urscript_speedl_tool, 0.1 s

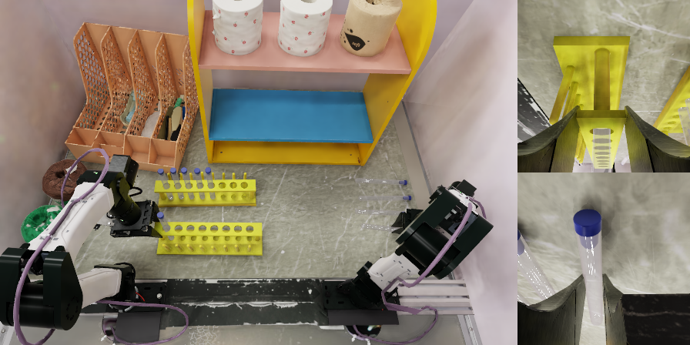R 443 927 379, 1 99 15, -11 15 -98, 14. L -238 864 345, 13 99 0, 0 0 100, 37. Camera 942, 3 85 52, 100 -4 0

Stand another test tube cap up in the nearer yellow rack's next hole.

speedl(in_tool([-0.098, -0.034, -0.120, 0.20, -0.10, -0.38]), a=5) # right
rq_move(255) # right
speedl(in_tool([0.000, 0.000, 0.000, 0.00, 0.00, 0.00]), a=5) # left
rq_move(205) # left
